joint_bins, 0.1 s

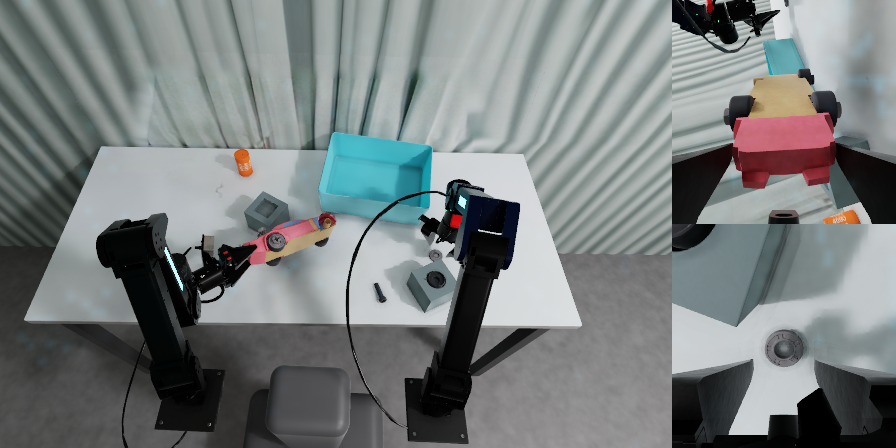R joints -10 134 89 -45 -1 30, 412 -326 41, 0 0 -100, 64 77 0, 53. L joints 16 125 15 90 64 -59, 313 177 137, 64 -75 -14, 9 26 -96, 91. Camera -142 -32 1003, 54 0 -84, 4 -100 2

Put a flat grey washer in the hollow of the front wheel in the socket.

128 130 126 132 128 128 141 128 128 128 128 128 128 139
